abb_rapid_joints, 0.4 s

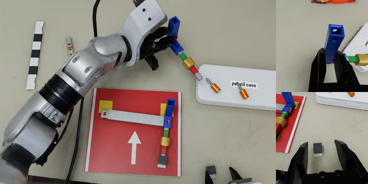R joints 36 -39 -10 -45 31 26 9, 201 -170 53, 81 32 -48, 37 -93 1, 43. L joints -65 16 -27 35 -32 30 -21, 444 -16 119, 65 -65 -40, -70 -72 2, 16. Camera 99 -29 689, 34 8 -94, 23 -97 0
T_ROB_R: MoveAbsJ [35.6,-38.8,-9.8,-45.0,31.3,26.0,9.1], vmax, fine, tool0;
T_ROB_R: g_MoveTo 43.0;
T_ROB_L: MoveAbsJ [-64.9,16.3,-26.9,34.7,-31.9,29.7,-20.5], vmax, fine, tool0;
T_ROB_L: g_MoveTo 16.0;

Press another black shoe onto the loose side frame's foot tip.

T_ROB_R: MoveAbsJ [39.6,-37.4,-7.9,-43.7,29.2,21.8,9.3], vmax, fine, tool0;
T_ROB_R: g_MoveTo 42.5;
T_ROB_L: g_MoveTo 0.0;
